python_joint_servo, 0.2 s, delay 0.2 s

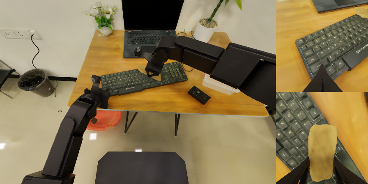R joints -58 18 76 -67 -54 21 65, 622 -37 44, 14 20 -97, 93 -36 6, 43. L joints -7 -11 -5 104 11 -11 -38, 518 174 33, 81 -26 -53, -31 -95 -1, 0. Torso joints 94. Base. Camera 222 27 519, 51 0 -86, 1 -100 0
right.servo_j([-1.009, 0.314, 1.330, -1.163, -0.936, 0.362, 1.134])
right.gripper.move(0.043)
left.servo_j([-0.120, -0.187, -0.081, 1.806, 0.184, -0.195, -0.656])
left.gripper.move(0.000)
torso.move(0.094)
base.move(0.000, 0.000, 0.000)

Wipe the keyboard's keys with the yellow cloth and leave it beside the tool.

right.servo_j([-0.986, 0.200, 1.328, -1.165, -0.909, 0.274, 1.127])
right.gripper.move(0.040)
left.servo_j([-0.125, -0.190, -0.085, 1.795, 0.187, -0.199, -0.672])
